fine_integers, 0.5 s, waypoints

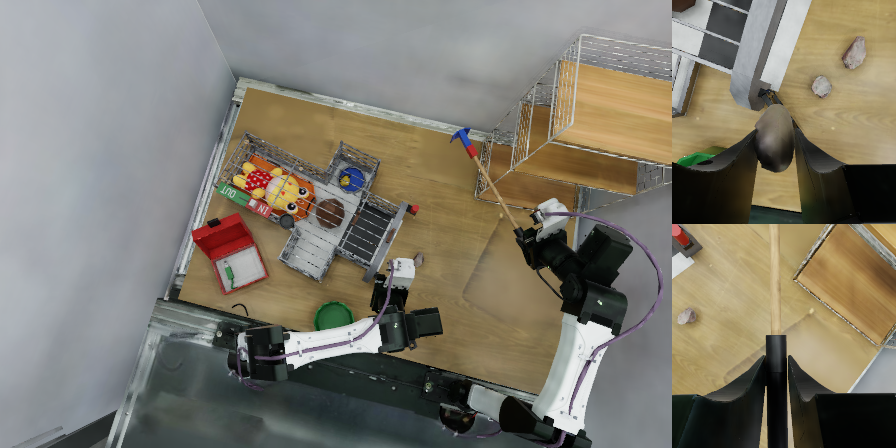R 403 -296 274, 62 37 -70, 62 -78 13, 18. L 231 -26 137, 67 12 -73, 12 -99 -5, 30. Camera 172 93 1117, 19 4 -98, 23 -97 0
40341,-29621,27410,-25888,-9876,-11566,1808,23059,-2612,13697,-28403,-1480,-11094,2952

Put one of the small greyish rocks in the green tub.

40332,-29634,27388,-25902,-9870,-11540,0,10737,6894,10413,-29840,-1813,-8196,0
